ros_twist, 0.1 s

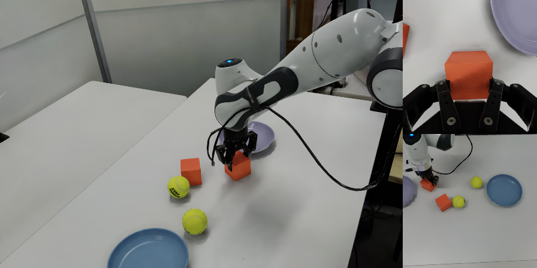R 601 -10 39, -3 -2 -100, -35 -94 3, 57. Camera 46 716 760, 58 -60 -55, -76 -65 -9

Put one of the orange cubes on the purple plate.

twist: {linear: {x: 0.000, y: 0.000, z: 0.000}, angular: {x: 0.00, y: 0.00, z: 0.00}}
gripper: {position: 0.017}
